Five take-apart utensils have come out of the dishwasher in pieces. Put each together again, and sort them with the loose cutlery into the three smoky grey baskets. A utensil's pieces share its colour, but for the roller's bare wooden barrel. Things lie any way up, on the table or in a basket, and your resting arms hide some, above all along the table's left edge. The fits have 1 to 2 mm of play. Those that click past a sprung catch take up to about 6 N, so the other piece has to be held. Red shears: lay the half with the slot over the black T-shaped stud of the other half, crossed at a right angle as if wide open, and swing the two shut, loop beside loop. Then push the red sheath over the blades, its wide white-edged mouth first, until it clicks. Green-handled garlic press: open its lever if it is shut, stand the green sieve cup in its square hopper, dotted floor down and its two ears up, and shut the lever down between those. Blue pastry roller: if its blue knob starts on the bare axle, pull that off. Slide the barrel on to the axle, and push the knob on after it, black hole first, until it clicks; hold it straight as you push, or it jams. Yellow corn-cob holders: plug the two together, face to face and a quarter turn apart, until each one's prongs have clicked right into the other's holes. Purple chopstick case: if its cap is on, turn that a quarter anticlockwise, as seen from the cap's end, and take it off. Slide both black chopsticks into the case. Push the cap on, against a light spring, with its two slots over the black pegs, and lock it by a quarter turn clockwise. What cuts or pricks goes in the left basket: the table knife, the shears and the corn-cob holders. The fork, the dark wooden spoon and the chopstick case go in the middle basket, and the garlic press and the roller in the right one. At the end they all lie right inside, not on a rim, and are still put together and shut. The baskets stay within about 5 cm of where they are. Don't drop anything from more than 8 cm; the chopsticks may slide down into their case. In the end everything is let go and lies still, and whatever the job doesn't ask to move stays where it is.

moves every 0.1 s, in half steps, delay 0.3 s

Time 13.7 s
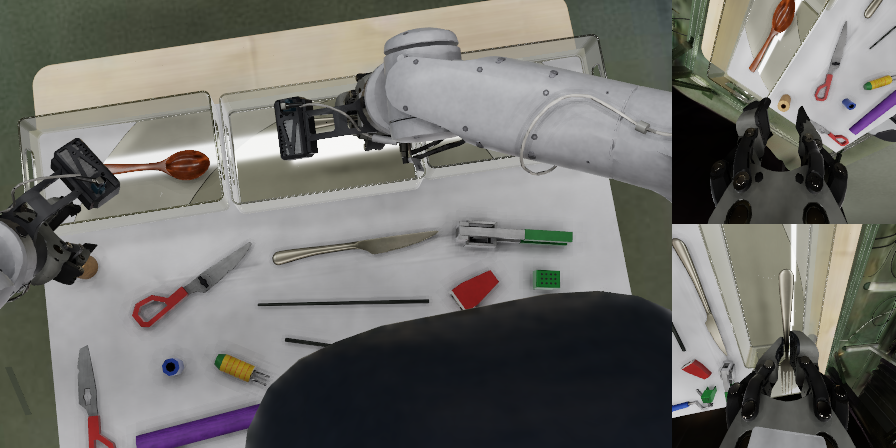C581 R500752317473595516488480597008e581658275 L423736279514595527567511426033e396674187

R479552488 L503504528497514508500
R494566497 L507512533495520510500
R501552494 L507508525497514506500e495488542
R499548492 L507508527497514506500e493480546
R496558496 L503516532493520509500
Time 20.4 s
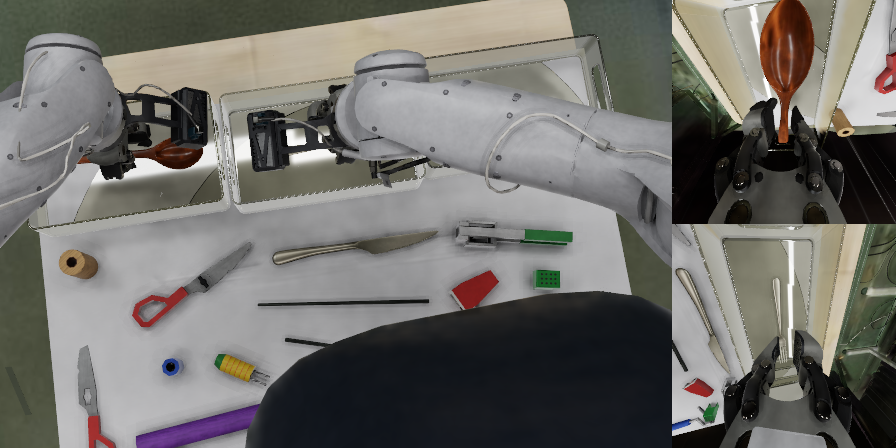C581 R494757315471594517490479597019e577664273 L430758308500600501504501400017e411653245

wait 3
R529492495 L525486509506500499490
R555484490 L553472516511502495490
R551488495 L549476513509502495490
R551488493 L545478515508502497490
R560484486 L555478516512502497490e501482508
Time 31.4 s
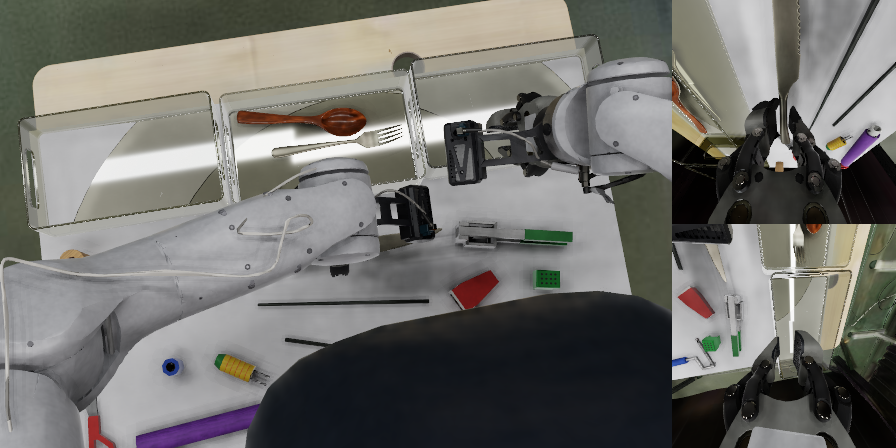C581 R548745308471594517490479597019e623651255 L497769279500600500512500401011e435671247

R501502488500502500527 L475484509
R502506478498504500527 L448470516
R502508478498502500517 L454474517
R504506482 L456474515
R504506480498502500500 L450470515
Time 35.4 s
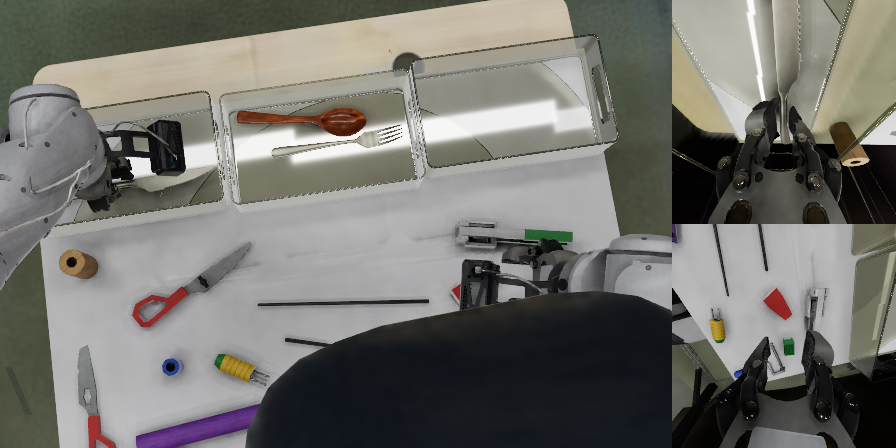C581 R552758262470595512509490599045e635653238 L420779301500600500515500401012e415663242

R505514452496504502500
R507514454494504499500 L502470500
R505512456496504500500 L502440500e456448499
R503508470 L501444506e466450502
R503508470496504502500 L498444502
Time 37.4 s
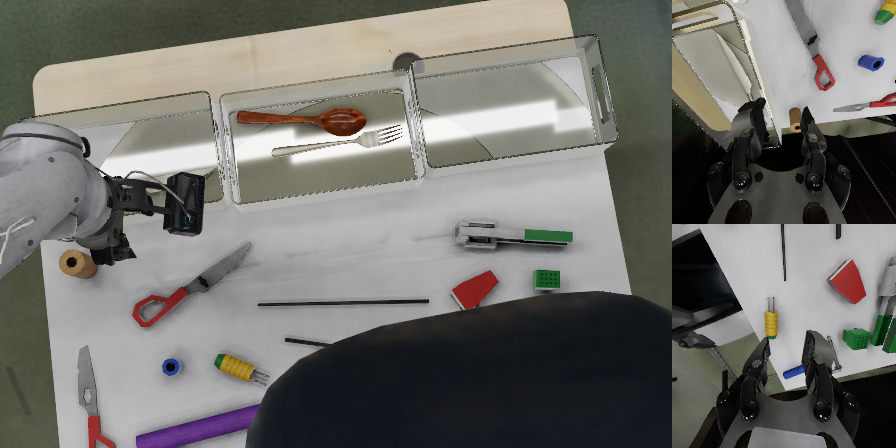C581 R556765235470595509520498598045e636655232 L435753278511599496494497400044e394641231

R499504488 L523504458499510494500
R499504488498502500500 L531508451501514492500
R500504484 L539514436497516492500
R501504490 L527510455497510494500
R499504490500502502500 L527514459499510494500
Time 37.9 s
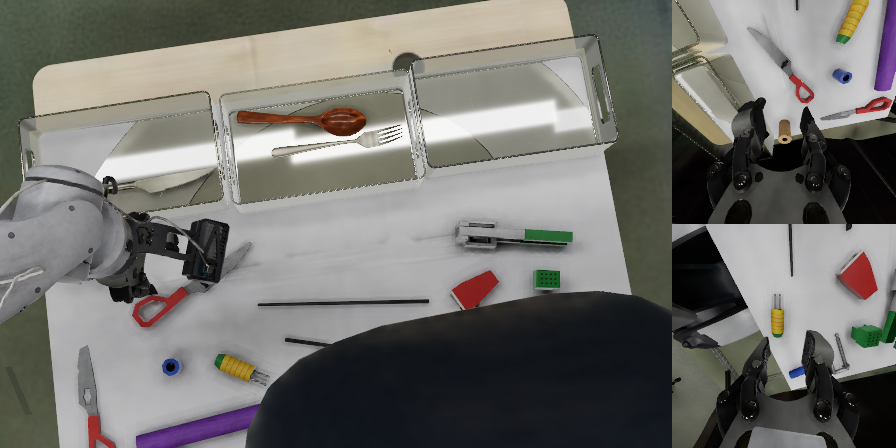C581 R556766232470595508522499598045e636656231 L443754265517598494481497402044e392641228

R501504488 L531522451501512492500
R502506484 L539528436499514490500
R503504490 L525518456499510494500
R500502496 L522520460498508496500
L526522463499508494500
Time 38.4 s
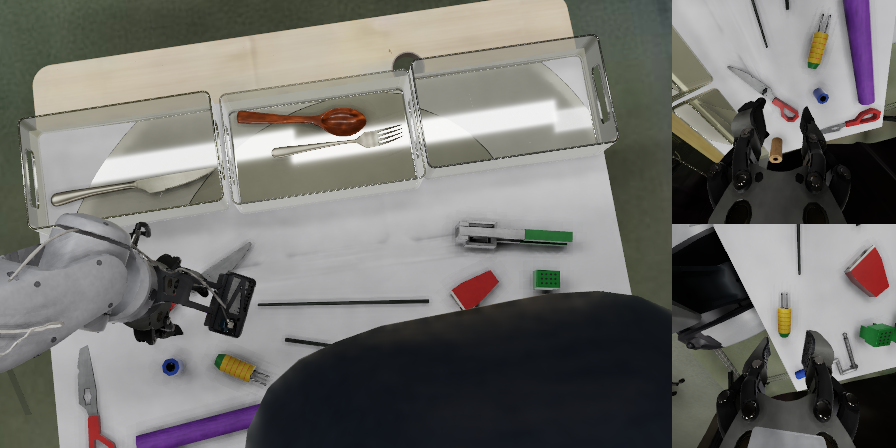C581 R556767229469595508523499597045e636656231 L451758255523597492472499404044e391643226

L527524457497510494500
L520520468500508496500
L515514475500506496500
L515510477498504496500
L512508483498504498500
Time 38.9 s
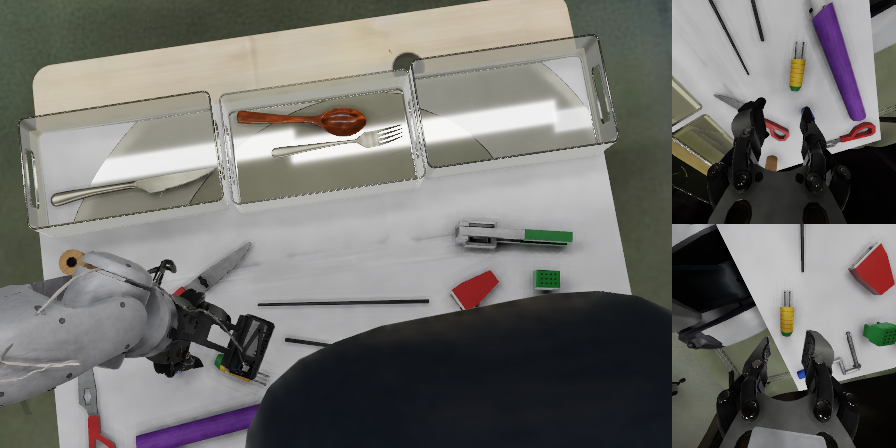C581 R556767229469595508523499597045e636656231 L456764247526596490465500406044e392646226

L510508485
L509508487500504498500
L509508489
L509508487500502498500
L507508487500504498500
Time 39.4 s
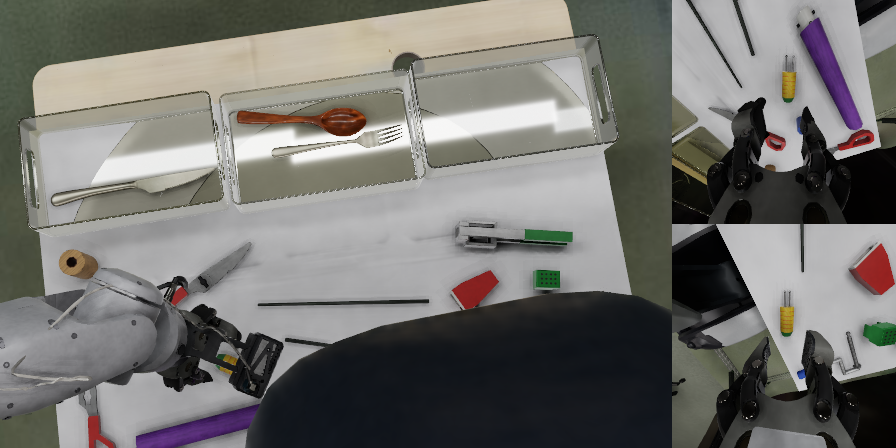C581 R556767229469595508523499597045e636657231 L458766242528595488462500408044e393648226

L505504488
L504500496
hold
hold
hold
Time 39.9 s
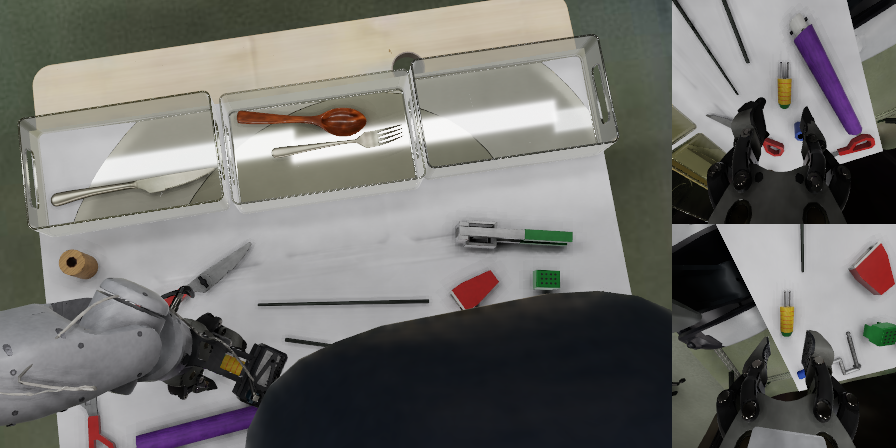C581 R556767229469595508523499597045e636658231 L459767241528595488460500408044e394650227

R498520502498502500500 L504520498
R496536502 L506536499
R496532504500502500500 L504534496
R496526504 L502528496
R496522502 L502526498
R496520502 L500522496
R496516502 L500518496
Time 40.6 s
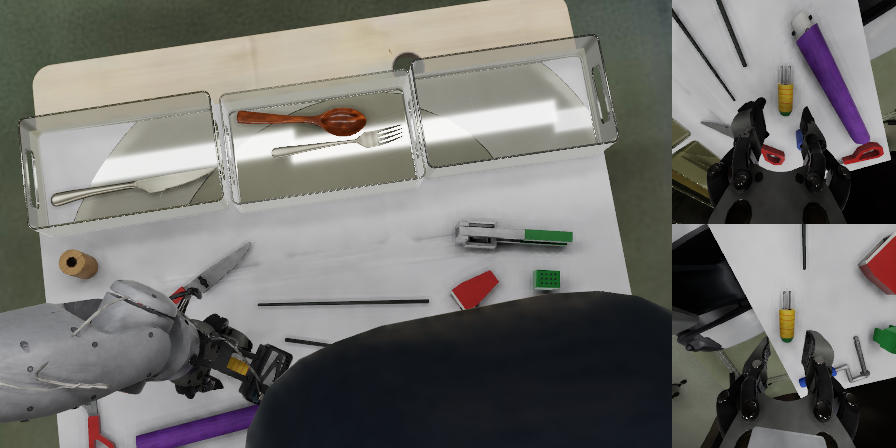C581 R556774229469595508524500597045e634661233 L461773241529595488460501408044e396653228

R498512504 L500514498
R498512504 L500514500
R498512504 L500516500
R496512502 L500516498
R496510502 L500512498
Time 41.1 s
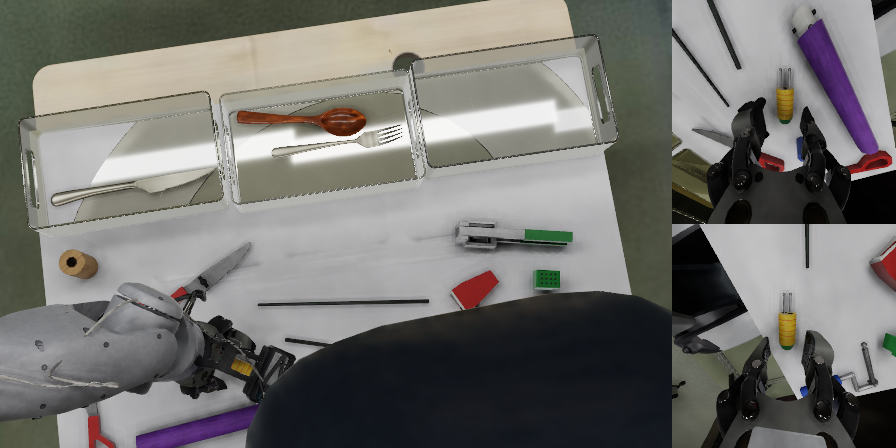C581 R555778229470595508524500597045e632664234 L461778240529595488460500408044e398656230

R498504502500502500460 L500506498500500500460
R500500504500502500460 L498502500500500500460
R498500502500500500468 L498502500500500500469
R498500502500500500478 L498502500500500500477
R500500502500500500478 L498502500500500500477
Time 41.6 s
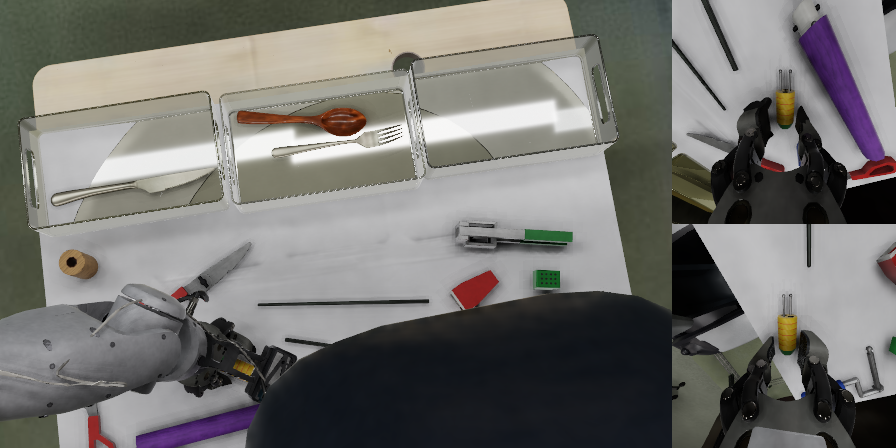C581 R555780229470595508525500597023e631665234 L462779240529595488460500408023e399657230

R500500502500500500478 L498502500500500500477
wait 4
R500470504
R500440504
R499446506
R497444524513492507490 L500466500
R493432542523482511490 L500432500
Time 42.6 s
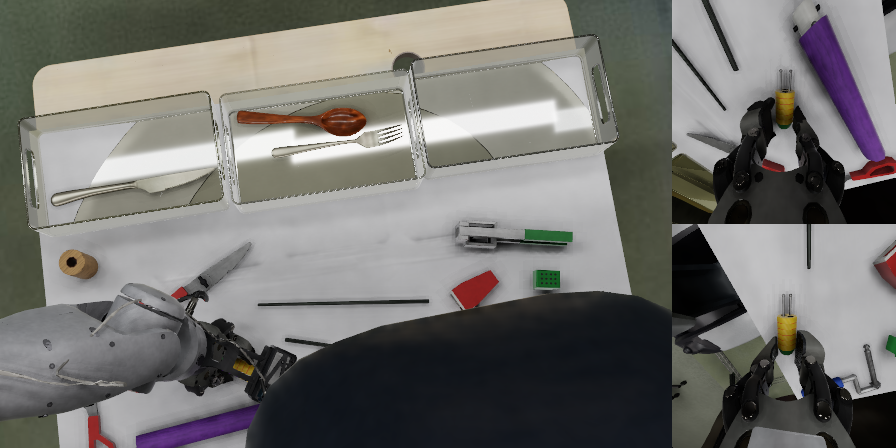C581 R555773229470595507524501597023e633661233 L462779240529595488460501408023e398656229

R493440546523484511490 L519422512492490495490
R493458546521486510490 L534430524487482493490
R496472534517486508490 L531446526488484495490
R494468540521484510490 L537454528485480494490
R491462547525482513490 L549454529479474492490e507504509
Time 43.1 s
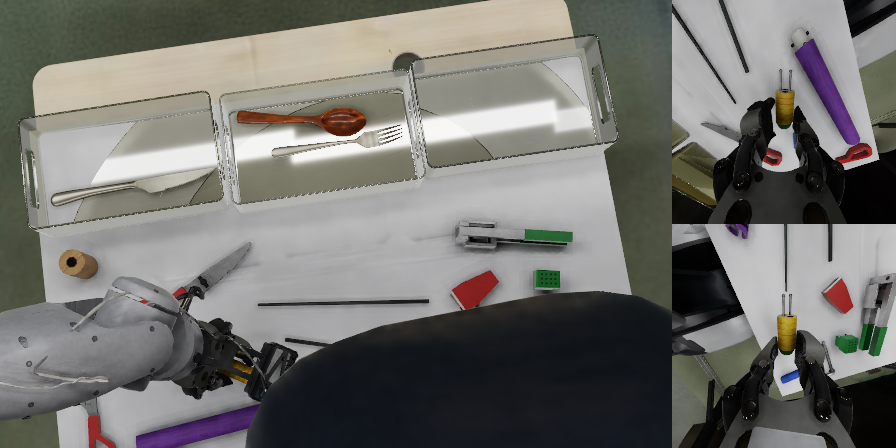C581 R552760238459590519511485598023e638652229 L465765241532593483467494406023e395652229

R492458553527482511490 L556452538479472490490e513506513
R492458557529480509490 L554454536479472490490
R490456557531482509490 L553456534477474493490
R492458557533484510490 L552454536477474493490
R492458555533484510490 L554452536475476493490
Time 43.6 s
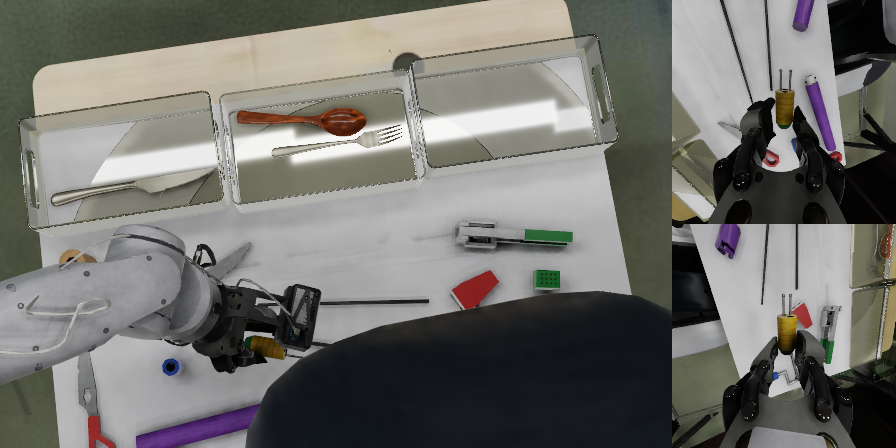C581 R549752249447580528497465594023e640647225 L477755247543587475488478403023e398651232

R494458556531484507490 L552454536474476495490
R492458557533484508490 L554454538474476495490
R492456559535486508490 L552454536472476495490
R492458555534488506490 L552454536472478495490
R490458555536488506490 L552454536472478497490
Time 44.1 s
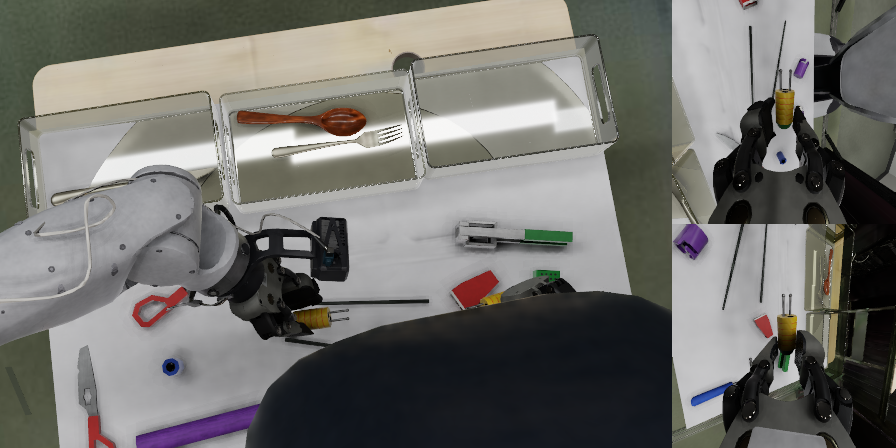C581 R546741262435565540487439578023e641644223 L491743254554576465508454412023e404650240

R490456557536488506490 L552454536470480497490
R488458555536488504490 L553454534470480497490e536510522
R488456555538490504490 L553454534470482499490e536514520
R486456553536492504490 L555454530468482499490
R488460551534492504490 L553456532470482499490
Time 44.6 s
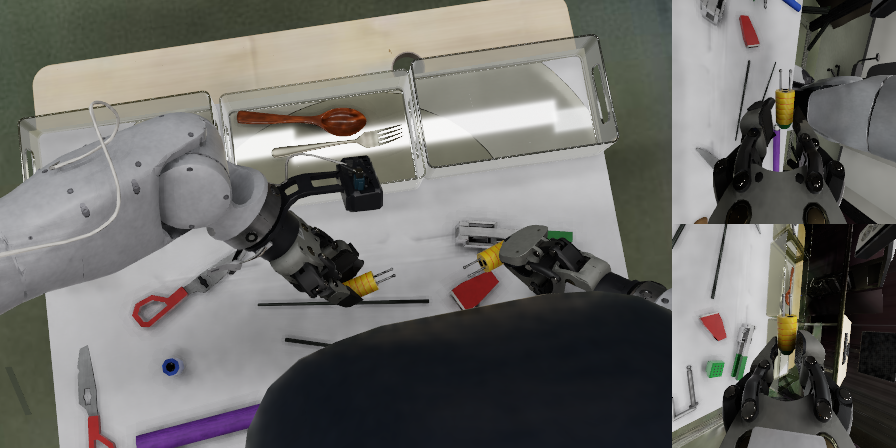C581 R543729277427544551483415550023e641644224 L506730263565562456524429434023e414650248

R489462549534492506490 L549460529472484497490
R492470539526494503490 L540468522478488498490
R493478529520496502490 L531476515482490498490
R494484517512498501490 L515486510490496499490
R497496506 L504496504
